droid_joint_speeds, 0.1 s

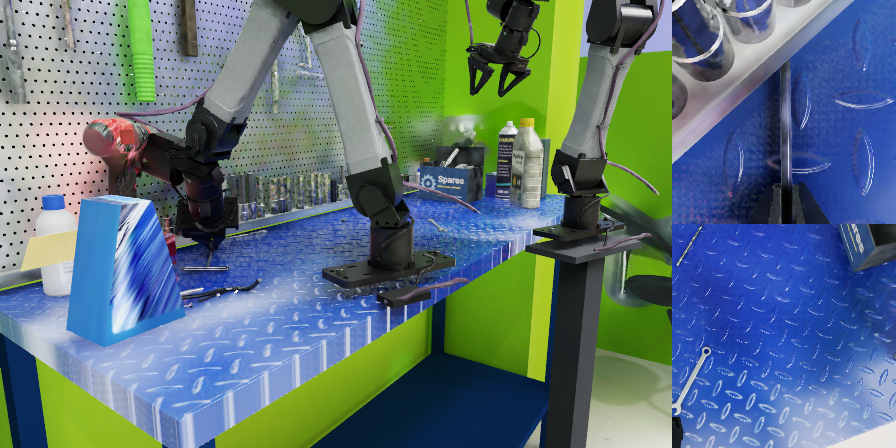R joints -13 75 90 -78 -7 -11, 279 -271 299, 46 2 -89, 1 -100 -2, 90. L joints 41 106 50 -14 34 58, 327 384 17, 57 -25 -78, -40 -92 0, 4. Camera -555 672 241, 83 -52 -21, -53 -85 -1

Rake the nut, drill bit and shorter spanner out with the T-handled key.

[0.00, 0.00, 0.00, 0.00, 0.00, 0.00, 0.00, 0.01, -0.01, 0.01, -0.03, 0.01, 0.01, 1.00]
